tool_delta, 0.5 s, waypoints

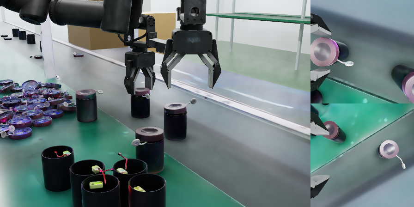R 74 190 731, 0 100 1, 100 0 1, 82. L -47 287 1064, 0 100 0, -67 0 -74, 71. Camera 364, 0 30 95, 100 0 0

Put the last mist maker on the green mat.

R500500500500500500501 L499500519500500500502
